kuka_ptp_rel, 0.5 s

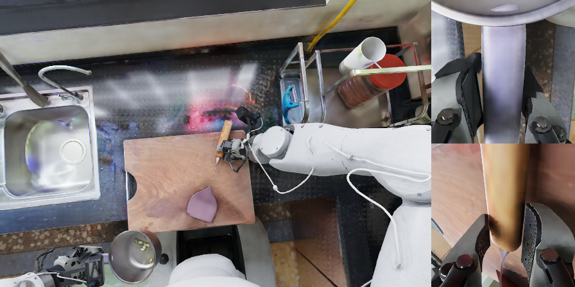R joints -160 69 110 -98 101 -10 8, 361 -77 53, 11 58 -80, -40 -71 -57, 25. L joints 89 20 -22 -132 83 -2 5, 97 317 100, 12 -43 -90, -99 3 -14, 24. Camera 301 -33 889, 10 -3 -99, -11 -99 2

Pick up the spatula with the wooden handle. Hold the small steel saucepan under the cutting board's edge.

R: PTP_REL {A1 0.43, A2 1.11, A3 -0.98, A4 0.04, A5 0.98, A6 -0.85, A7 0.24}
R: GRIP(0.0)
L: PTP_REL {A1 -8.40, A2 -17.60, A3 -20.83, A4 1.48, A5 -17.52, A6 -26.76, A7 -30.23}
L: GRIP(0.0)
